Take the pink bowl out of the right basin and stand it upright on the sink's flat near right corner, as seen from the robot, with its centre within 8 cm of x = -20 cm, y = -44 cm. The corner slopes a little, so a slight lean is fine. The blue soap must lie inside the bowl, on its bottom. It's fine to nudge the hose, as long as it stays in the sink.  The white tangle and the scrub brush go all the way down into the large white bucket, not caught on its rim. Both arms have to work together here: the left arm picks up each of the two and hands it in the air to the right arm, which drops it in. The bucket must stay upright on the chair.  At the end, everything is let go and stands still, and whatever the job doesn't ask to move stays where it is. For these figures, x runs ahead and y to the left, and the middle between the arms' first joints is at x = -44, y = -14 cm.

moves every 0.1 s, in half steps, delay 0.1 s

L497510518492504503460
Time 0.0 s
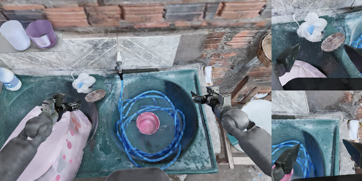C563 R578746377475558578596503528089e639684239 L413750368517561577597501478089e359688232

L493518536482508507460
L479530560470512515464
L474540576463516517483
L470540587462516519494
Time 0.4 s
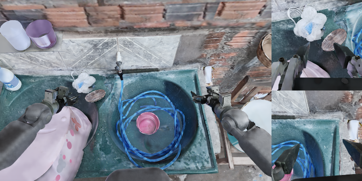C563 R578746377475558578596503528089e639684239 L414755375520574564595501469049e365667249

L465540587464514517500e609426668
L471530573472510514500e602450634
L468522556479506513500
L478516527491500507500
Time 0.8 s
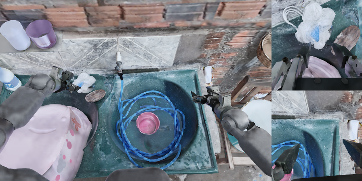C563 R578746377475558578596503528089e639684239 L411761390518588543591502458045e383652278

L486506513e518496519
L497502501e508494506
hold
hold
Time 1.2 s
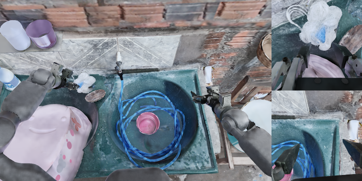C563 R578746377475558578596503528089e639684239 L409763392516590541591503458045e388652283

hold
L502516512500502500500
L505534524
L506544522e532512542
L506538516e532506537
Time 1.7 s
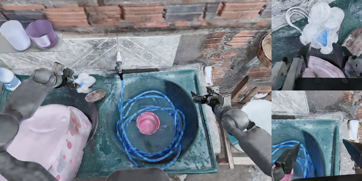C563 R578746377475558578596503528089e639684239 L410766395517590541591503458045e389654286

L502532512
L502534510
L502522505497502501494
L501510503498502499494e511502511
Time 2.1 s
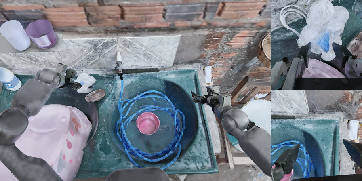C563 R578746377475558578596503528089e639684239 L411772397516590541590503458045e393655291

L499502502500500500488
L498504499499500502488
L501502498500500500488
L503500499500500500488
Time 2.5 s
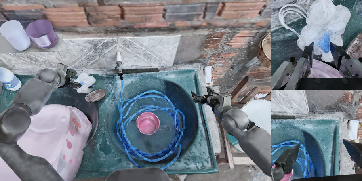C563 R578746377475558578596503528089e639684239 L411773398516590541590503457034e394655293

L501500498500500500488
L500500500500500500488
L500500500500500500494
L500500500500500500494
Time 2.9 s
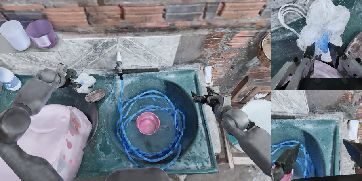C563 R578746377475558578596503528089e639684239 L411773398517590541590503457028e394655292

L503476493500500500494
L506452485500500500504
L506438485
L505444483
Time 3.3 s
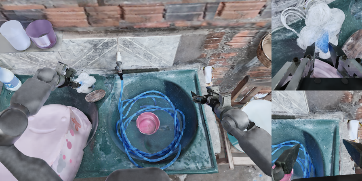C563 R578746377475558578596503528089e639684239 L412767396516590541590503457028e394652290

L503470488e514470488
L500490496e515482500
L497504497
hold
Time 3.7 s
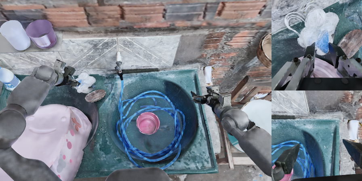C563 R578746377475558578596503528089e639684239 L412761394516590541590503457028e396647287

hold
hold
L522500483500504500500
L544500469500508500500
L574500444501514498500
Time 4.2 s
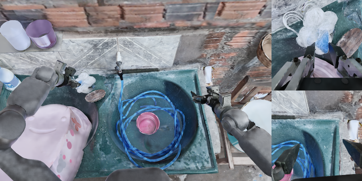C563 R578746377475558578596503528089e639684239 L414761393517590540590503456028e396646286

L592500432501516498500
L606500419501518498500e517458470
L614500416501520498500e522458474
L611508412500520500500
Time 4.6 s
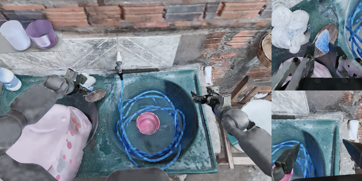C563 R578746377475558578596503528089e639684239 L432761380522589540584503447028e397640281

L609514416499520497500
L612522419499520497500
L608528424501520498500
L608540424499520497500
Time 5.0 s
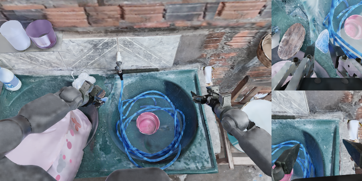C563 R578746377475558578596503528089e639684239 L450763367527589538578503438028e399636279

L605552427498518499500
L603566431498518499500
L602572433498518499500e526538561
L598580437498516499500e531550570
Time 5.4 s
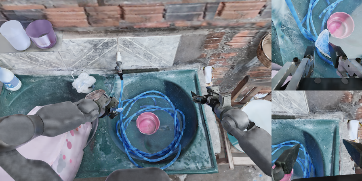C563 R578746377475558578596503528089e639684239 L473774353532588535569504428028e406638287

L601582441499516497500
L595588449499516497500
L589592459498514499500
L582598476498510499500
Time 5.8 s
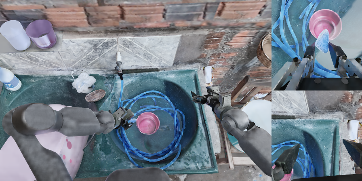C563 R578746377475558578596503528089e639684239 L492790343536587532561503421028e414649301

L578600490498508499500e534614569
L566600504e517624557
L559598514499502497500
L544578519
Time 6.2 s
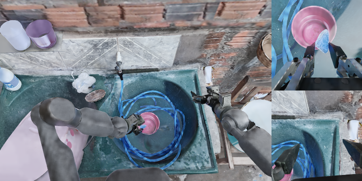C563 R578746377475558578596503528089e639684239 L506809342538588529557503418028e422668313

L529560519e501582518
L515530515e486554507
L505512504
hold
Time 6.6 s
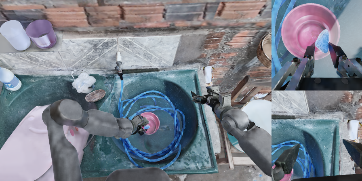C563 R578746377475558578596503528089e639684239 L511819344539587529557502418028e424681317

hold
hold
L501522518502500501490
L503544534
L511572546e505582509
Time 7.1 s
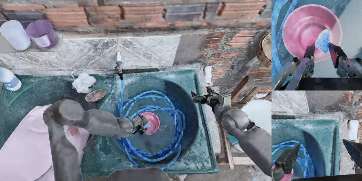C563 R578746377475558578596503528089e639684239 L511821346539587530557503418028e425684318

L515588556e508602506
L521584544
L525570532
L526554520
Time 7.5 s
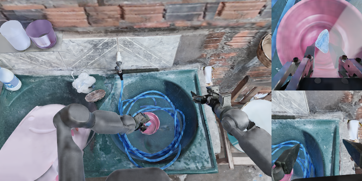C563 R578746377475558578596503528089e639684239 L514835354538587530557503418028e427698319

L522544516e513556495
L511524511500500500515e500538496
L504510502498498499515
L499500502500500500512
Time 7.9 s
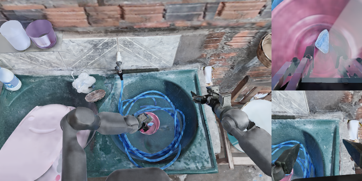C563 R578746377475558578596503528089e639684239 L518843357538587530557503418034e431708319

L500502500500500500505
hold
hold
hold
